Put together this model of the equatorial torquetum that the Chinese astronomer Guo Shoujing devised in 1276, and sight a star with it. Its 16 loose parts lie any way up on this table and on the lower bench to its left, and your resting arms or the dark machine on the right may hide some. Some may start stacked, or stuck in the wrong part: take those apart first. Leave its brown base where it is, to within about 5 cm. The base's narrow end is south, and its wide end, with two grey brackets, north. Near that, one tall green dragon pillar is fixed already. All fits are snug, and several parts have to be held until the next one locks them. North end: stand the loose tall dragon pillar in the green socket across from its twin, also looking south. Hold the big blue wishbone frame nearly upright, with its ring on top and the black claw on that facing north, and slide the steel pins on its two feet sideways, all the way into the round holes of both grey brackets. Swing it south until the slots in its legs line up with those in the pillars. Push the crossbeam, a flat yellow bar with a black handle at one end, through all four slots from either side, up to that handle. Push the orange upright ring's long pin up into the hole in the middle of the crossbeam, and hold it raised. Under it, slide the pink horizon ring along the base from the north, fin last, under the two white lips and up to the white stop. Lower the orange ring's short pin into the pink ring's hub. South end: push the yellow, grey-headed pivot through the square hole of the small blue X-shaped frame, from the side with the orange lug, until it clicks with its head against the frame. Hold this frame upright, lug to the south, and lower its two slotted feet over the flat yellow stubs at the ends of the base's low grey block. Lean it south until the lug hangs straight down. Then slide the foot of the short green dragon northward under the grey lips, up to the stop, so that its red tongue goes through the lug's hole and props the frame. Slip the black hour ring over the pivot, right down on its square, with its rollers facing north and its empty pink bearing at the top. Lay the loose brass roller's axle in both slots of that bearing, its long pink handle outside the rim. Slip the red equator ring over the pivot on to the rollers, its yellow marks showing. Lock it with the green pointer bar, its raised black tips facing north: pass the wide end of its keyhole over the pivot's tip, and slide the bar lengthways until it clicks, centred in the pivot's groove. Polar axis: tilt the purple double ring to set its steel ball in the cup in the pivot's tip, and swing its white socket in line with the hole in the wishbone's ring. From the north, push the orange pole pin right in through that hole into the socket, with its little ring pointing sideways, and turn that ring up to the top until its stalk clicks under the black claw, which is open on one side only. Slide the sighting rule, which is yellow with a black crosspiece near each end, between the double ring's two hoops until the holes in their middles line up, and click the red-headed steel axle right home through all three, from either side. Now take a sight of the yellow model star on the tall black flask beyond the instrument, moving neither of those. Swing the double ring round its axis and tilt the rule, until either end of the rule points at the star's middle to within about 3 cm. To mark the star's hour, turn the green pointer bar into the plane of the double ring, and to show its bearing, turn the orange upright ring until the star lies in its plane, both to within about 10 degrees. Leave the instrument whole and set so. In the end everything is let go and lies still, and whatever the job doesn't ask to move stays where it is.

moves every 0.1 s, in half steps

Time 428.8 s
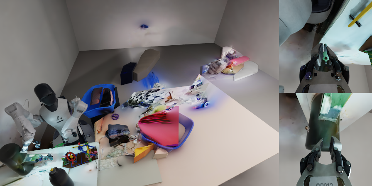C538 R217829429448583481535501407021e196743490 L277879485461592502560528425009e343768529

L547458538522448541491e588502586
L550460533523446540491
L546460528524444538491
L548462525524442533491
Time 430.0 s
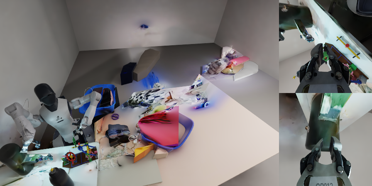C538 R217829429448583481535501407021e196743490 L307861492434564462547576545009e367773577

L531490458528438512491
L526494446528440512491
L522500429529442513491
L518504417529444513491
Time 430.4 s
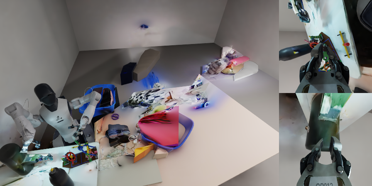C538 R217829429448583481535501407021e196743490 L313861481447568449512565575009e367771574

L514506412537448513491e482476411
L510504415543450514491e472474403
L510500415544454515491
L507496415546458517491
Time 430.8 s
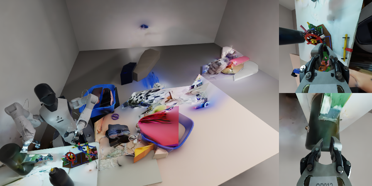C538 R217829429448583481535501407021e196743490 L314862467455578456474536590009e361768556

L507492415547462519491
L504490416547464522491
L506488417548464525491
L506486417546464528491
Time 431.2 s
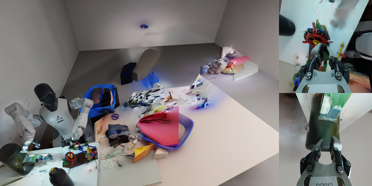C538 R217829429448583481535501407021e196743490 L312860454448581473447495585009e352769537

L507486413544462532491
L511490413542462535491
L519502408531466533491
L526512403522468532491
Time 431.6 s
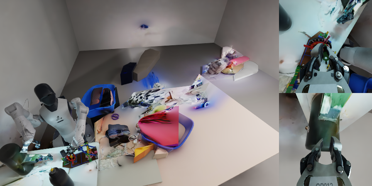C538 R217829429448583481535501407021e196743490 L312857438434572480435458563009e343781521

L527522425510478518491
L523524446502488508491
L511512471e484562483
L503506488e496530495
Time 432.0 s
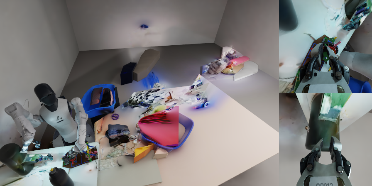C538 R217829429448583481535501407021e196743490 L315861430431569477433452557009e339797515

L496494495
L501496498
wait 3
L496502500
L491506499499500502491
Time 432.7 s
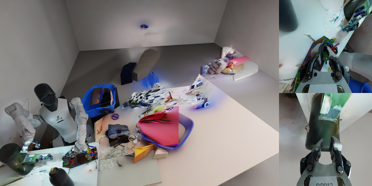C538 R217829429448583481535501407021e196743490 L315860429431568476433452557009e339798515

L493508500
L496508500
L496510500
L494508499e503516502
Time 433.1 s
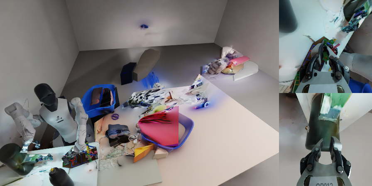C538 R217829429448583481535501407021e196743490 L314861429430568476434452557009e339798515

L494508499e503516502
L489500495
L492506498
L494506499
